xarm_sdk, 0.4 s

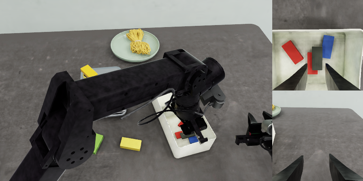R 234 -321 109, 96 -7 -28, -6 -100 4, 37. L 253 -148 60, 4 -22 -98, -99 -16 -1, 26. Camera -73 29 609, 65 -6 -76, -10 -100 0
right.set_servo_cartesian([234.5, -320.7, 109.5, 171.8, -73.9, 4.6])
right.set_gripper_position(357)
left.set_servo_cartesian([252.8, -148.3, 59.6, -179.7, -12.7, -80.8])
left.set_gripper_position(248)

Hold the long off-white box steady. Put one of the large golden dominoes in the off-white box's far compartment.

right.set_gripper_position(344)
left.set_servo_cartesian([305.5, -76.5, 91.1, -180.0, -13.9, -56.4])
left.set_gripper_position(235)
